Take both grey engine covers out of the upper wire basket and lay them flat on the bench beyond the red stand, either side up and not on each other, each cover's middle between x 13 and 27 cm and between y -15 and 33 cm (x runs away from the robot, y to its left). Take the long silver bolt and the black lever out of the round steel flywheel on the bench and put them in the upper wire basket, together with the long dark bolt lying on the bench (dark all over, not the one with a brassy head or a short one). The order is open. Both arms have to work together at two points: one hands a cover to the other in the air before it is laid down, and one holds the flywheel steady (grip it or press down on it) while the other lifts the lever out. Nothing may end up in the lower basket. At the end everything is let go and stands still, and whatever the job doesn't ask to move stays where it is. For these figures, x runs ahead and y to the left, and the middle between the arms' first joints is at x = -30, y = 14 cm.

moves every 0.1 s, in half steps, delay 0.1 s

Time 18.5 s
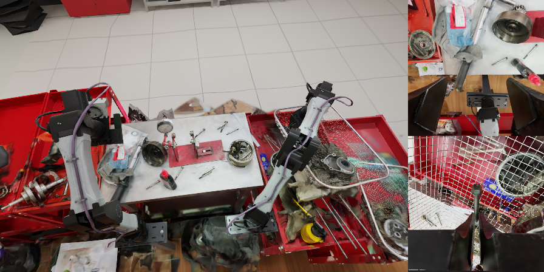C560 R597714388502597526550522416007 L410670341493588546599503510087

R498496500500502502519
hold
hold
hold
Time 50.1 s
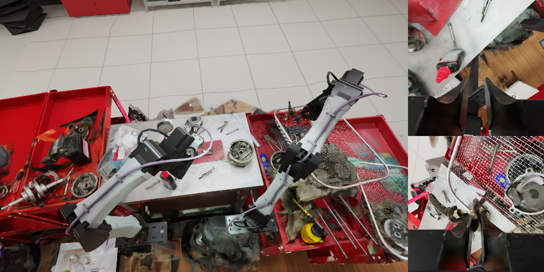C560 R597680379501588548556539427011 L475688321524590535581501441023

R608548529499564488490 L384472468488446495500
R610554529497564488490 L388480469488448493500
R608558527497564488490 L392484469486450493500
R608564529497562488490 L406488468489458491500
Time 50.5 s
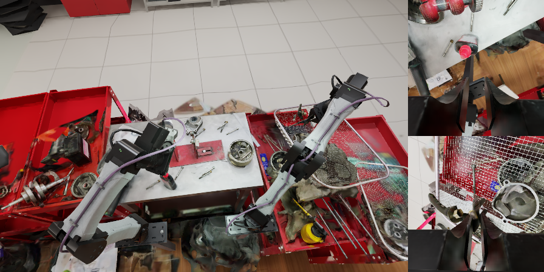C560 R608686379512591540534534412011 L458684321516591539594498466023

R602564527499558488490 L422492467489464491500
R585550524501546486490 L448494467492478493500
R573548523501538486490 L472496466494492496500
R565544524503530484490 L488496465
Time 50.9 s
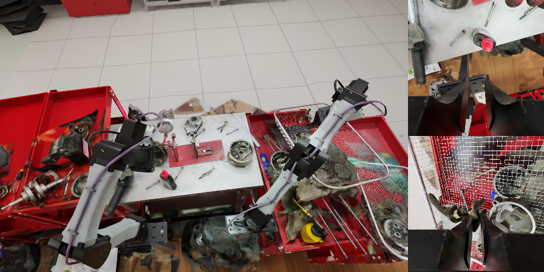C560 R617695379520593532513530405011 L447683322512592538599493486023

R560544526505526484490 L490494467
R557542524505522486490 L490494469
R553532523505518484490 L490494471
R550524525507516482490 L488494471
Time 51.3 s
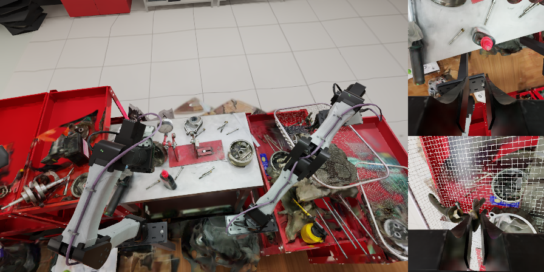C560 R619701379522594528505527404011 L447683321513592537599492486023

R547528523507514484490 L490494475
R543526523505512484490 L493496484
R543520521507512482490 L499500492
R543518523507510482490
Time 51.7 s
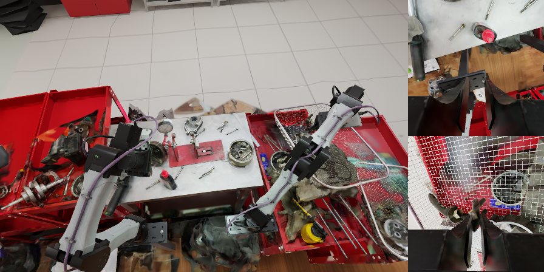C560 R621704380522594526502527404011 L446682317513592537599492486023

R539518521507510482490
R537508518507508482490 L502502504
R533506514505508484490 L502502504
R530506508503508486490 L500500504
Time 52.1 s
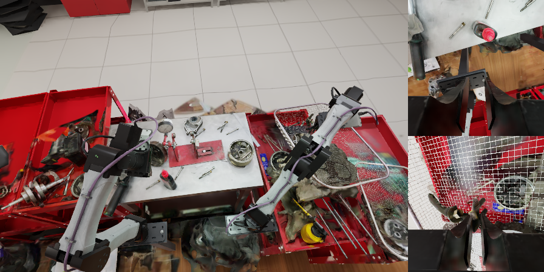C560 R622706381524593528501529404011 L446682317513592537599492486023

R528506508503508486490
R528506508503508486490
R526504506501506488490
R520504503501506490490
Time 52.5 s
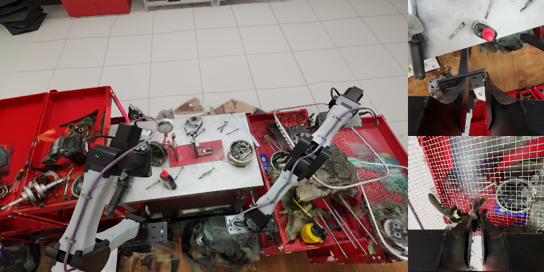C560 R623706382526592529501530405011 L446682317513592537599492486023

R514504501498504494490
R512504503498502494490
R508504501
R508502501
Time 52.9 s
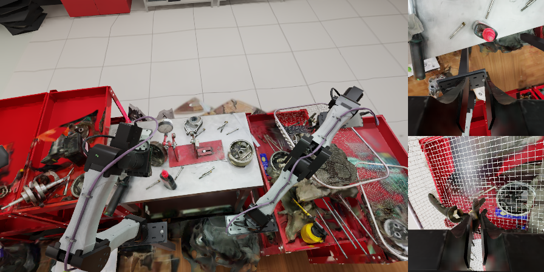C560 R625707382529591529499530405011 L446683317513592536599492486023

R506504500
R504504502
R502504502
hold
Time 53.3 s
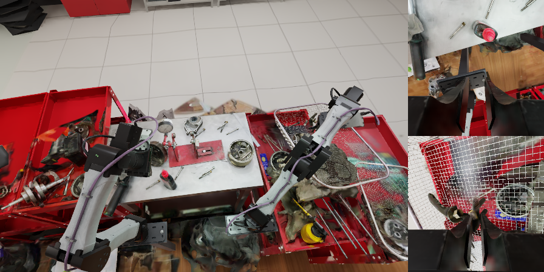C560 R626706382531591528499530405011 L446683317513592536599492486023

hold
hold
R498502502
R498502502
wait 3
R498502502500500502516
R498502502500500502516
R500502502500500502514
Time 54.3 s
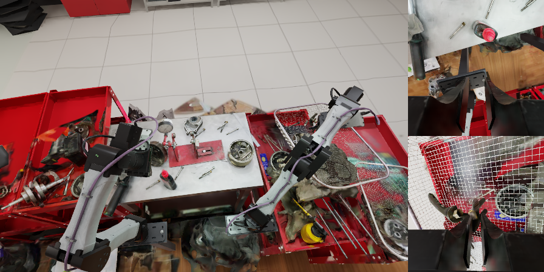C560 R626707382531591528500529404018 L446683317513592536599492486023

R498494502
R496484502
R496482502
R496484502
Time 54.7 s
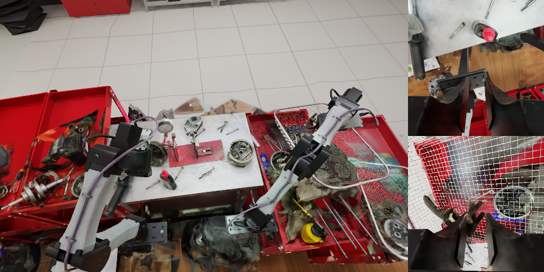C560 R626709382530592526500528404026 L446683317513592536599492486023

R490468497
R485456491
R477444480500498498500
R472444470494496496500
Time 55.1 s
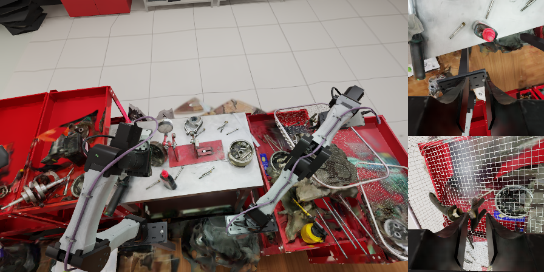C560 R626706382531591527500529404026 L446683317513592536599492486023

R461446451485492487500
R456438437480490475500
R449442426474486466500
R449456422470484464500
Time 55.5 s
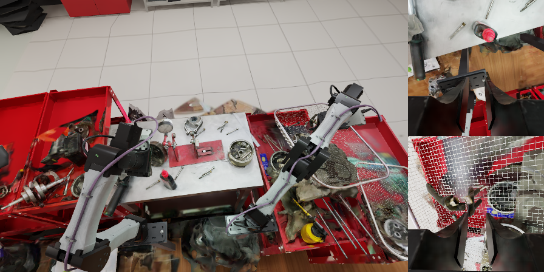C560 R622701377534591522504522403026 L446683317513592536599492486023

R459476425468486462500
R471488430469486460500
R489490453478490466500
R496486464484492467500
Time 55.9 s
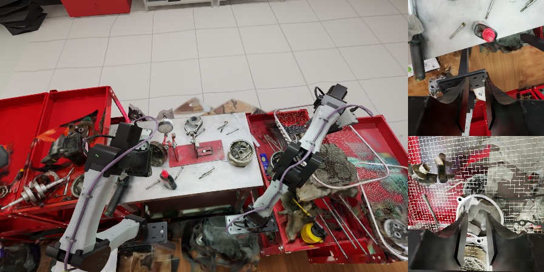C560 R612698365544589510515504401026 L446683317513592536599492486023

R502484468488494469500
R494490466488494471500
R494486472492494473500
R498486476494494476500
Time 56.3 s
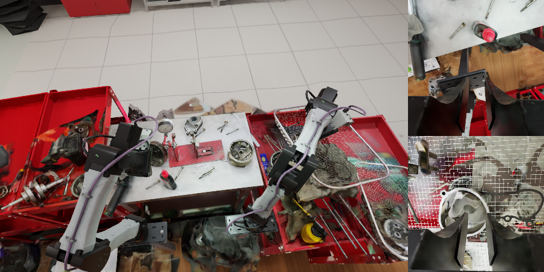C560 R610699360553585504519493402026 L446683317513592536599492486023

R499486480495496478500
R499488482495496480500
R499490484497496482500
R497490482497496482500
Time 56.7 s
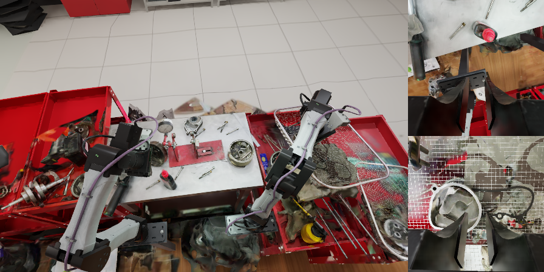C560 R609699357558582502522487403026 L446683317513592536599492486023

R499490484497496482500
R501488488501498484500
R502488494503498488500
R504488496503500490500
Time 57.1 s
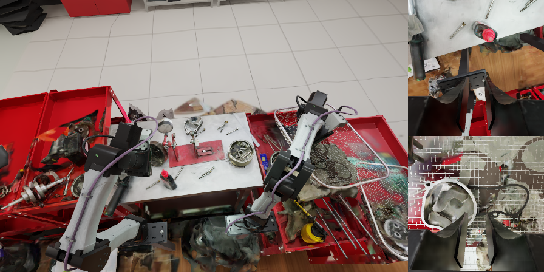C560 R608699355560580501523483404026 L446683317513592536599492486023

R504488496503500490500
R504488496503500490500
R504488496505500490500
R502490498505500492500
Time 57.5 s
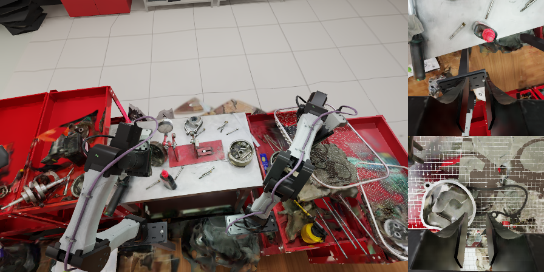C560 R608699354562579501523483404026 L446683317513592537599492486023

R502492500502500494500
hold
hold
R500504500
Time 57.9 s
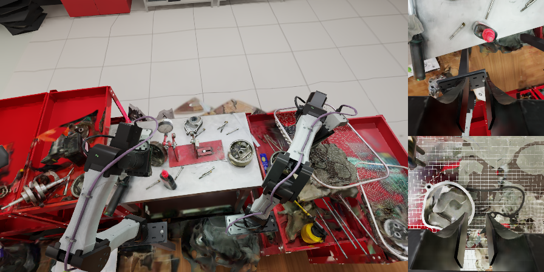C560 R608697354564577502522484404026 L446683317513592537599492486023

R498504498
R498504498
hold
hold
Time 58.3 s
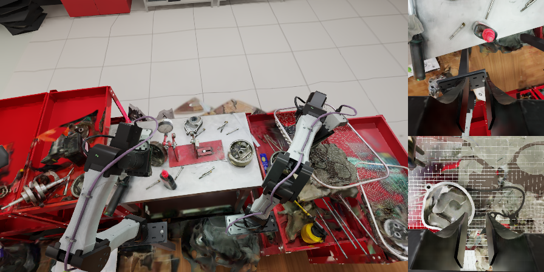C560 R609698354564576502522484404026 L446683317513592537599492486023

hold
R502520502
R508538507500502502500
R510546507
R513542509
R515540509
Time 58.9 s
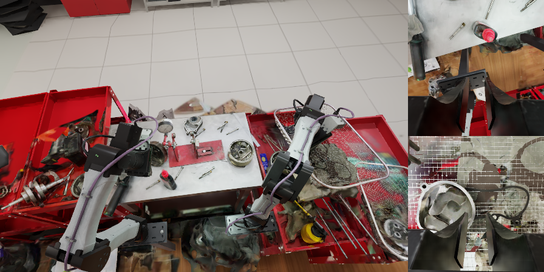C560 R608702354564577501522483404026 L446683317513592537599492486023

R515538509
R513528509
R511520509
R512514507
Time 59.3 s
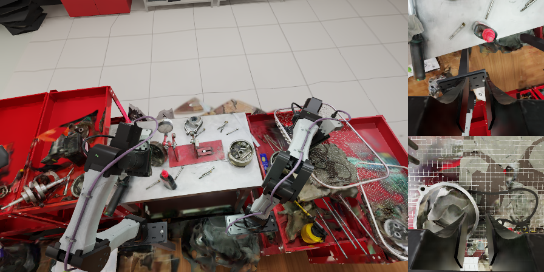C560 R609706355565576502523483404026 L446683317513592537599492486023

R510514505
R508516503
R508516501
R506516500
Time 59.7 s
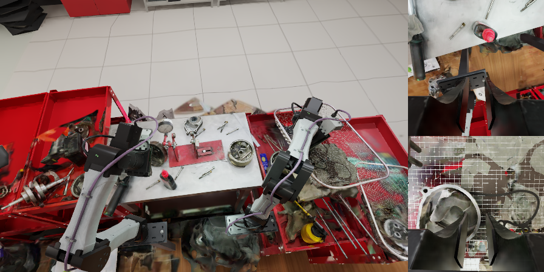C560 R609706355565576503523484404026 L446683317513592537599492486023

R504514500
R502510500500500502474
R500504502500500502474
R500502502500500502487
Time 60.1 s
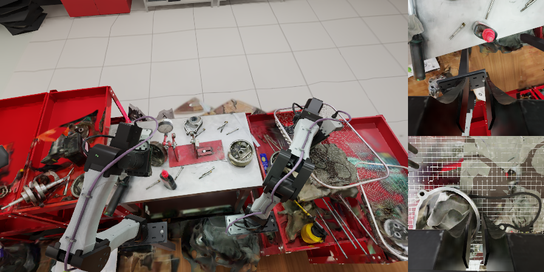C560 R610707356565576502522484404011 L446683317513592537599492486023

R494504494498500504491
R494504494498500504491
R494504494498500504491
R494486494
R494466494
R494444496
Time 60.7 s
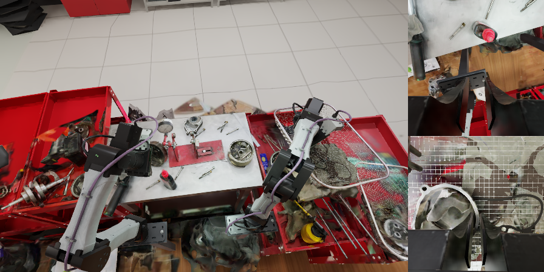C560 R611707356565576503522485404010 L446683317513592537599492486023

R492424497
R494420502
R494424500
R492450497
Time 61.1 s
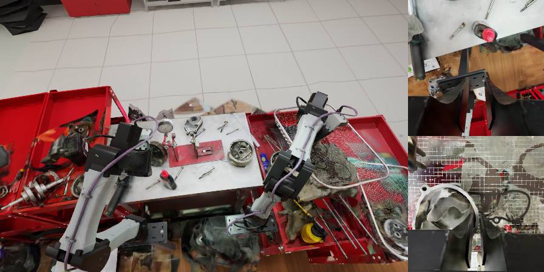C560 R610699356563578502523484404010 L446683317513592537599492486023

R492468497
R494480500
R498478504
R499478508504500494491
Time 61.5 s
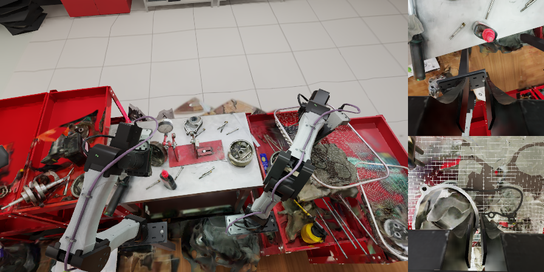C560 R609697354562579500523482404009 L446683317513592537599492486023

R499476510505500492491
R501478508506502494491
R504482506504502494491
R502488502502502494491
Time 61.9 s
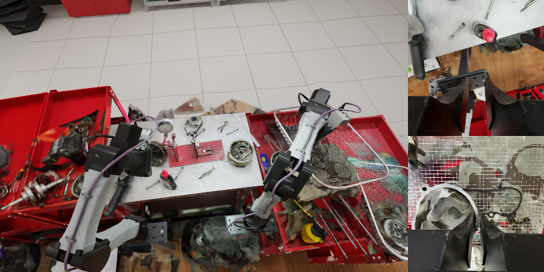C560 R609695355562578501523483404009 L446683317513592537599492486023

R500492500
R500496500
R500496498
R500496498
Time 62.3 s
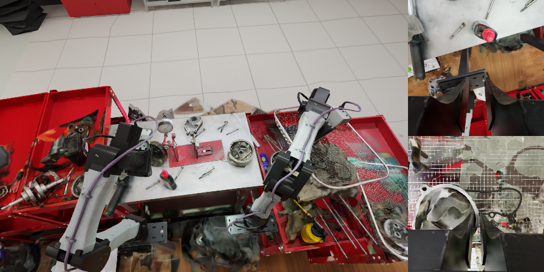C560 R609694355564577501522483404009 L446683317513592537599492486023

hold
hold
hold
hold
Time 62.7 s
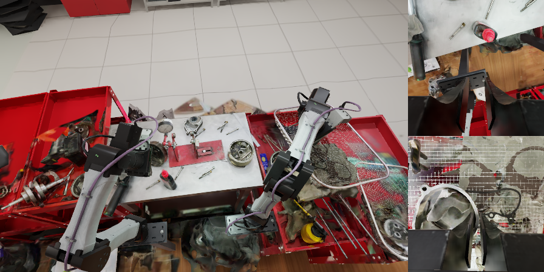C560 R610694355564577501522483404009 L446683317513592537599492486023

R493476508502496500491
R489454515502494500491
R492434538502488498491
R497436552500484498491
R502458562494478500491
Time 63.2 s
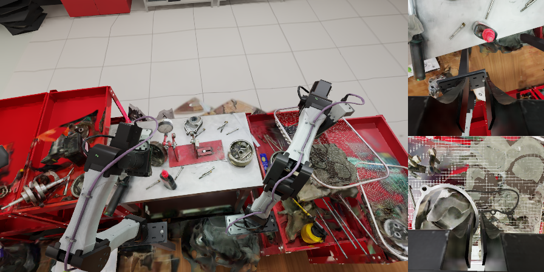C560 R609684359566574507524488404009 L446683317513592537599492486023

R504474562488476501491
R490486565486466501491
R475488571490460501491
R450502565492452501491
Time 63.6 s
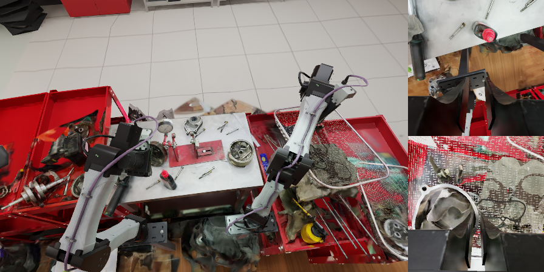C560 R609676370568572515533487407009 L446683317513592537599492486023

R436510566494448502491
R426520563498446500491
R422518563504446498491
R420506559512448499491
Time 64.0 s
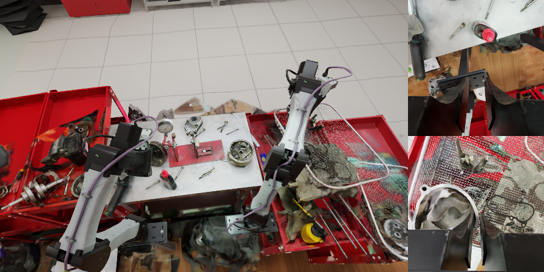C560 R599679378563574524554481418009 L446683317513592537599492486023

R420490561520448497491
R420488559522450497491
R418494559520450497491
R416500559520450499491
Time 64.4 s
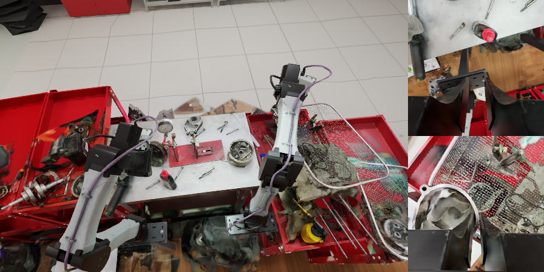C560 R585681383555574538571482432009 L446683317513592537599492486023

R414504556520450501491
R412506554520452501491
R410502552522452501491
R408500552522452501491
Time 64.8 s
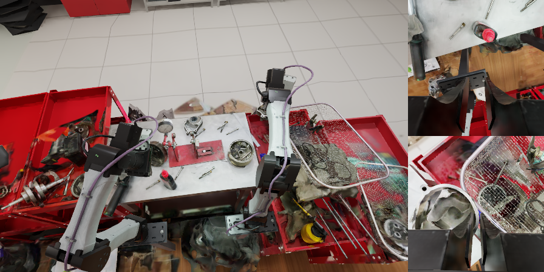C560 R572686387546574550584483449009 L446683317513592537599492486023

R408500552522452503491
R408498552522452503491
R407500550522452505491
R405500548522450505491
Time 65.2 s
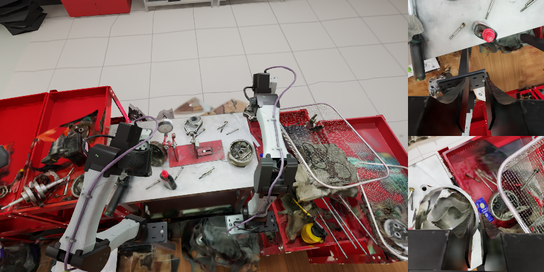C560 R559690391534573560593484467009 L446683317513592537599492486023

R403500548522450505491
R401498548524450506491
R399498547524450508491
R399498547524450508491
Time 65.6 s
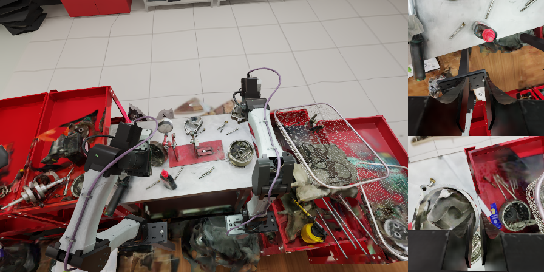C560 R545694394520572566598486486009 L446683317513592537599492486023

R397496547524450508491
R397498547521448509491 L489508519496492498500
R395506545519448509491 L475516540492484495500
R393514545517448509491 L464522562491478491500
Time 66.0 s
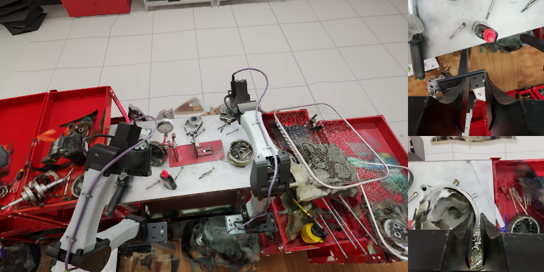C560 R532695397504569572599488505009 L444683318512593536599491489023

R391526545516448507491 L463524572491478489500
R389534545514446507491 L467522576495480488500
R389538543514446507491 L469520576495480488500
R389534541513446509491 L473520578495480488500
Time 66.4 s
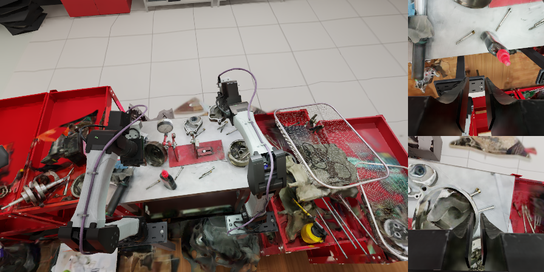C560 R518698401488567574596489525009 L437688329510595530599488506023

R387530539515446509491 L473522580495478488500
R385528539515444511491 L477524581495474488500
R383524538517444511491 L477524581493470488500
R383518538517444513491 L483522583493468488500
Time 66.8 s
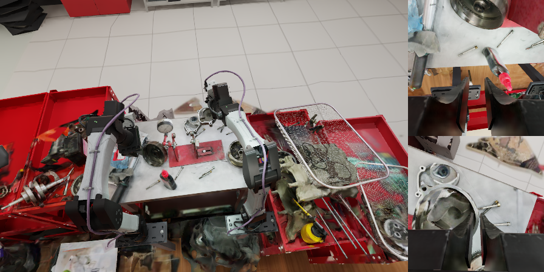C560 R505705403472567569589490545009 L431692342511596527597484519023

R381508538521444513491 L486524585491466487500
R379498540523442516491 L493526584491464487500
R377492540525442518491 L499528582489462487500
R377494538523444518491 L505530580487462489500
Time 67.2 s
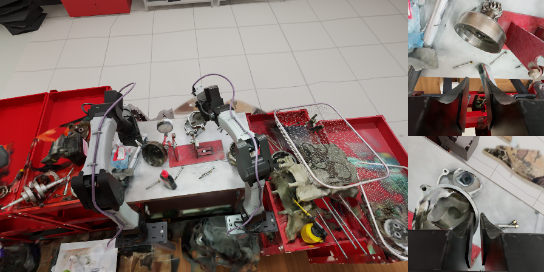C560 R491711405457566562577492563009 L428696356511596525592481534023

R378500532521444517491 L509530581487460489500
R378504528521444517491 L519534577485460491500
R378508522519446517491 L525536570480460493500
R381510518519448517491 L536538562478460495500
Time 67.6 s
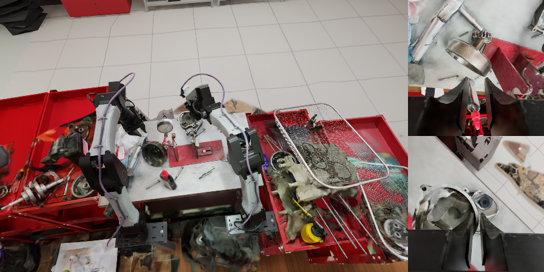C560 R477715407443563553563492577009 L428700372511596525583477550023

R385510514517452517491 L545538551474460498500
R409502512517462517491 L537534520474470500500
R419500511515466517491 L530534508474472500500
R427500509515470515491 L522536499476474502500
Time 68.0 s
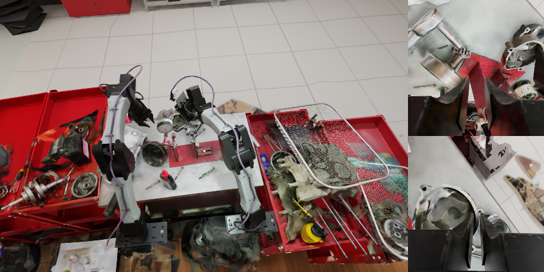C560 R464719408434561544550492586009 L434704384511597524574476563023

R427498513515472515491 L522536505478476503500
R431502508513474515491 L522538501478480503500
R437502506511476515491 L520540495478484503500
R445500506511480515491 L515538487478488505500
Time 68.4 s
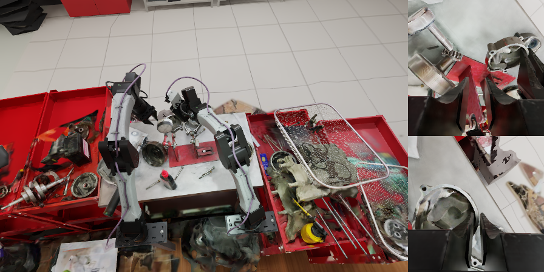C560 R458721408430559541545492589009 L437707389510597522568478570023

R451498509513482515491 L509536483480490505500
R453498507513482515491 L509534485482492505500
R453498507511482515491 L509536485482494505500
R453500507511482513491 L509538487484494505500
